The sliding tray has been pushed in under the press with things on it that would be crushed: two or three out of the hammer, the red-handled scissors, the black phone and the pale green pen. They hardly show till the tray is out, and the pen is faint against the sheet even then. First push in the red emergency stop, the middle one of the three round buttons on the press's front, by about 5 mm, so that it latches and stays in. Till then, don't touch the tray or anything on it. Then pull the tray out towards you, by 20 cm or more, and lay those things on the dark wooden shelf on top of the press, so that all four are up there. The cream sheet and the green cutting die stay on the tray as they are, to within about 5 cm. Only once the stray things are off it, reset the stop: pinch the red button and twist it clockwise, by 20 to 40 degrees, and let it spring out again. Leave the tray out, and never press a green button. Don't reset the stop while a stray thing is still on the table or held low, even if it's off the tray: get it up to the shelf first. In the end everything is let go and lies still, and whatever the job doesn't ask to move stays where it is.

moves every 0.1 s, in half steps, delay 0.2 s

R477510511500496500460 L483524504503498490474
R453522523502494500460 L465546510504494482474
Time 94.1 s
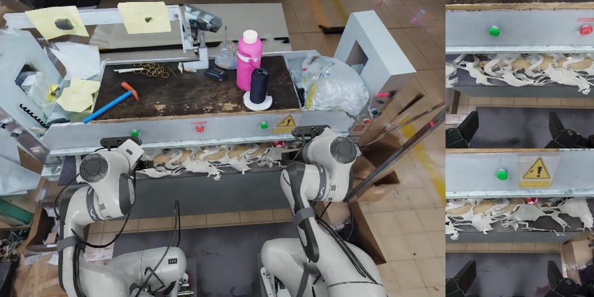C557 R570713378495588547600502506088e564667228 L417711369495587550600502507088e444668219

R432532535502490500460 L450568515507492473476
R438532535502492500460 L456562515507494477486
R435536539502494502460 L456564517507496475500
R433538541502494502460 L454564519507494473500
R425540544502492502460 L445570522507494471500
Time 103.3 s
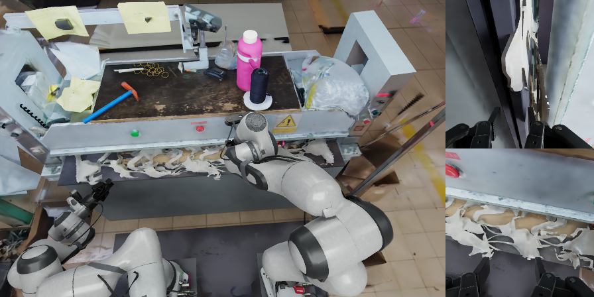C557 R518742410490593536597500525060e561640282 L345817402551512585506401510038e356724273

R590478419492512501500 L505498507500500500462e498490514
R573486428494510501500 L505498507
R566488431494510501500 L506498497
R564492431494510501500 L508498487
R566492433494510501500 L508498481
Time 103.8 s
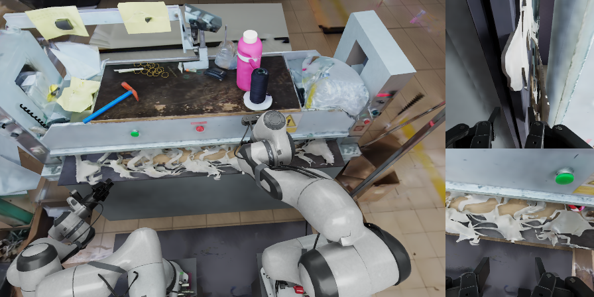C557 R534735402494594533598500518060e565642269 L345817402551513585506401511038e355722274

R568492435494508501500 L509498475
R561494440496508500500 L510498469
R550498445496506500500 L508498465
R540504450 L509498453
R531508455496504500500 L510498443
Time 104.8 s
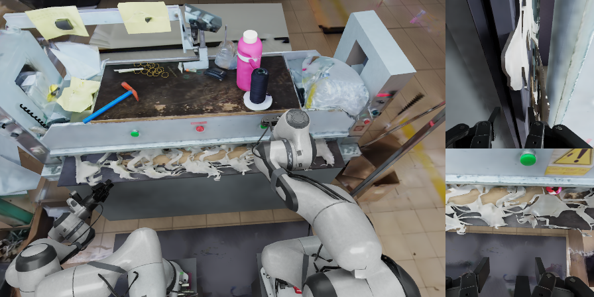C557 R551729393497596528600501510060e567646257 L345817400550513586506401511038e356721273

R518512464 L518498343
R518514466 L518498337
R518514466498502500500 L518498343500506498490
R518514464 L518498343500506498490e529474403
R518514464496502500500 L518498343e533478403
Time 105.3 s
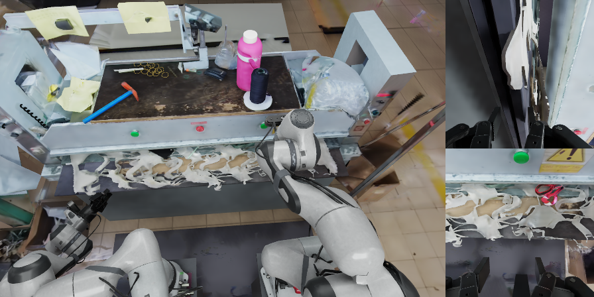C557 R554728392498596528600500508060e567647255 L346817385549513586506401511038e357716264

R516514466 L516498353
R512514469 L516498355
R507514473 L516498355
R505514474 L516498371
R503516474 L517498369
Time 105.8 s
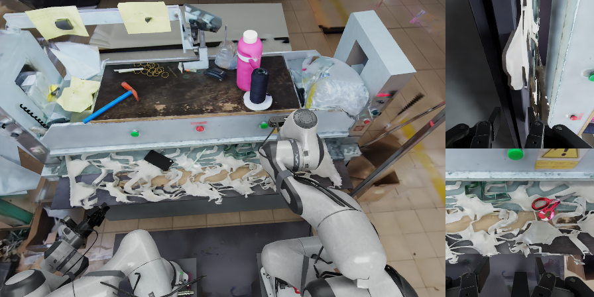C557 R556727390498596526600500507060e567647254 L347817367549512586506401511038e361713253

R502514478 L517498367
R502512482 L514498391e533492437
R501506490 L514498393e533496435
R500502496 L514500395
L513500401
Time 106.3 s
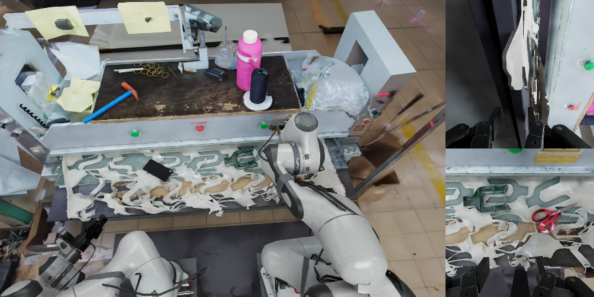C557 R557729387498597525600500507060e567649251 L348817352550512586506401511038e364709245

R500500504 L515500405
R499500506 L514500413
R499500506 L513500421
R499500506 L511500435502504500520e525502460
R499500506 L512500445502504500520e522504464
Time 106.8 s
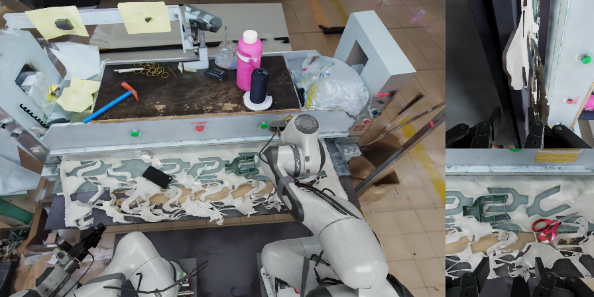C557 R557729386498597526600500507060e567649250 L349817342550512586506401511038e367708240

R499500506 L511500455502504500520
R499500506 L510496465502504500514
R499500506 L513494477504504498505
R499500506 L516494484504506498500
R499498506 L513494487
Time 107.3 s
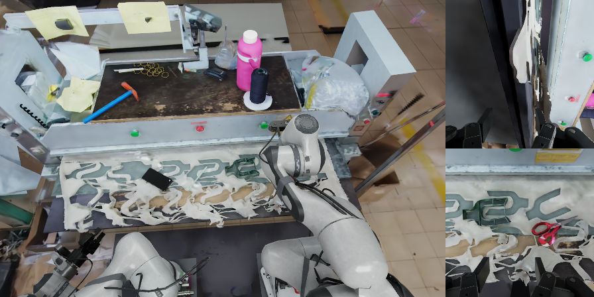C557 R557729386498597526600500507060e567649250 L349817336549514586507401512058e369708237

R500498504 L507496493
R500498504 L502498498
R500496502
L499500506
L497500508
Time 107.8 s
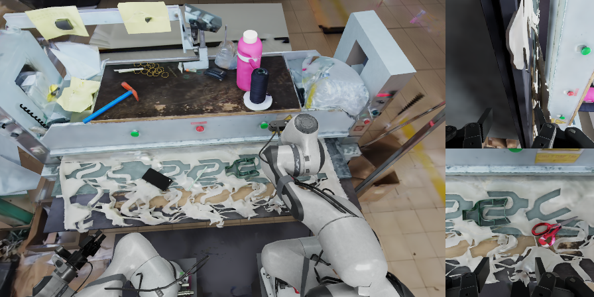C557 R557729387498597526600500507060e567649251 L351816333552513585507401511058e370708236

L488492501
L479484492
L483458492
L488432497
L496422500
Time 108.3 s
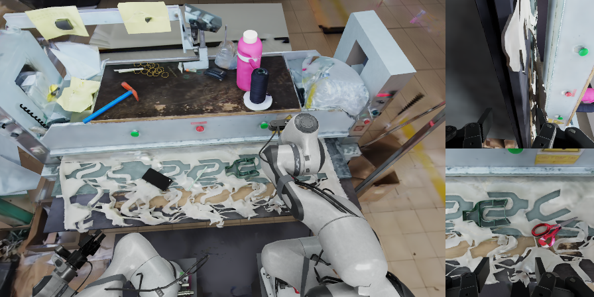C557 R557729387498597526600500507060e567649251 L350815334551511585506401510058e371708235

L508410505e529422489
L517404506e535412492
L521406508494500501500
L522434502492500501500
L520446502492498501500
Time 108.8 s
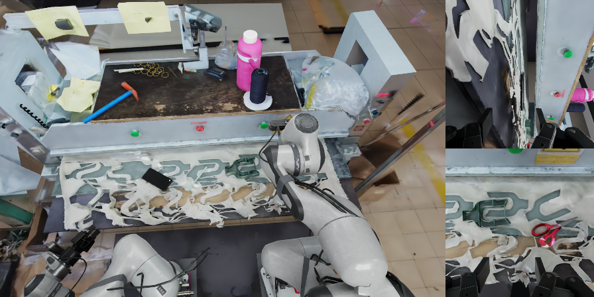C557 R557729387498597526600500507060e567649251 L349801336552509585506400507058e374702232

L515454506494496501500
L511458507494496499500
L509462507494496501500
L508468505494496501500
L506474505494496501500
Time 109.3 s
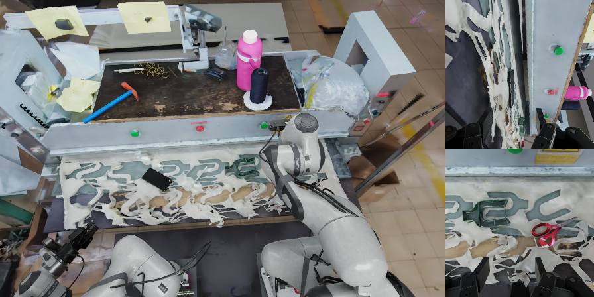C557 R557729387498597526600500507060e567649251 L351791337553509584506400507058e378693231

L504476504494496501500
L504478504494496499500
L504478504494496499500
L504480502494496499500
L504486502494496501500e513470506
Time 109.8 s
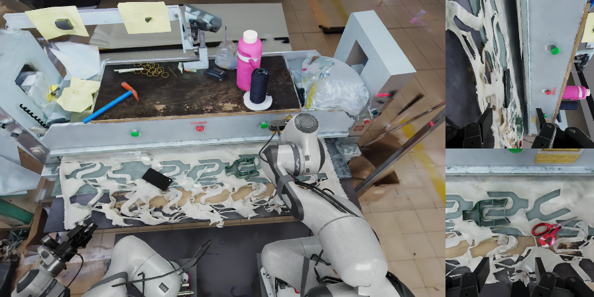C557 R557729387498597526600500507060e567649251 L352786338553510584506400508058e380689231

L502490500496496502500e511474505
L500496500496496502500
L500502500494496501500
L500502500494496501500
L502502502494496501500
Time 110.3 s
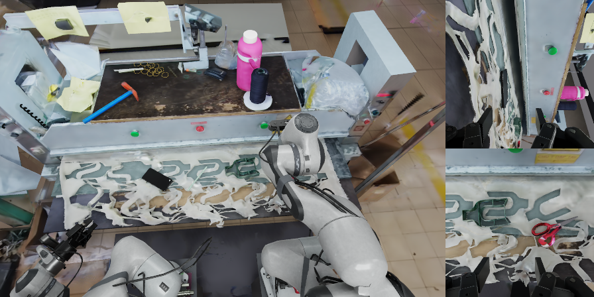C557 R557729387498597526600500507060e567649251 L353784338553510584506400508058e381688231

L500502502496496502500
hold
hold
hold
hold
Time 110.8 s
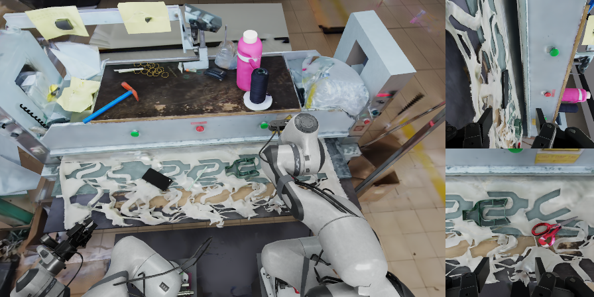C557 R557729387498597526600500507060e567649251 L353784338551511585506401510058e382686232

hold
hold
hold
L511504513507512509530
L521504527514524516530
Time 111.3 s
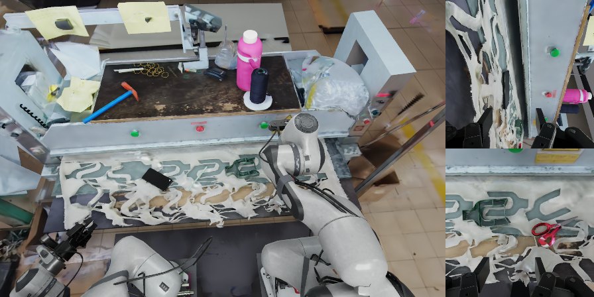C557 R557729387498597526600500507060e567649251 L353783338551512585506401510058e382685232

L530504538520536522528
L534502542523542525519
L529500544525544525509
L526498541528544523500
L526498537530544523500
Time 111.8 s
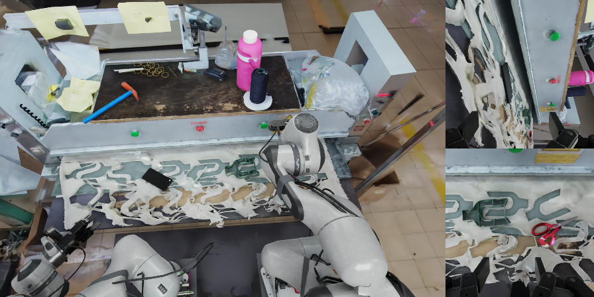C557 R557729387498597526600500507060e567649251 L358784343561514578520402502088e378686237

L524500535530544523500
L522500535530544523500
L522500535528544523500e459568524
L522500537528544523500e461564526
L522500537528544523500
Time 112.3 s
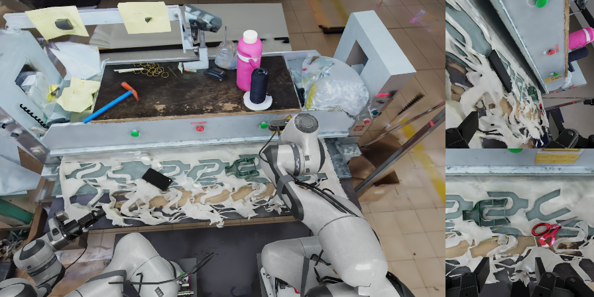C557 R557729387498597526600500507060e567649251 L365784352577516561534408480089e371691244

L520502536528544523500
L520504534528544523500
L518504534526544523500
L518504534526544523500
L516502534526544523500
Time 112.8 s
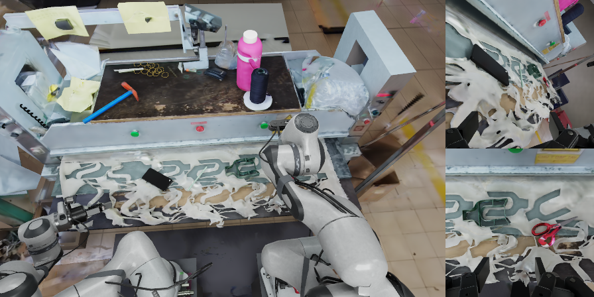C557 R557729387498597526600500507060e567649251 L372784360588522542541420457089e365695251

L516504534525544525500
L516504534523542525500
L517504532523542525500e479534542
L515504532523542525500e481532542
L514504534523542525500
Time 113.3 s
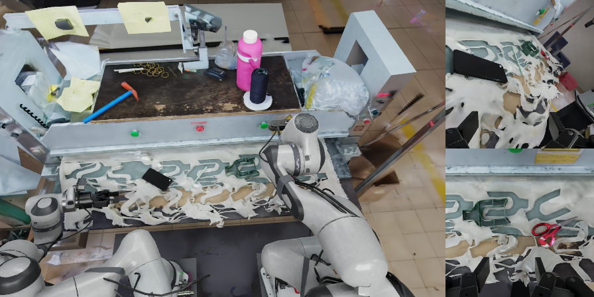C557 R557729387498597526600500507060e567649251 L379784368592534522539435435089e361696262

L512504534524542523500
L512506536524542523500
L512506536521542525500
L510506537521540525500
L510506537521540527500
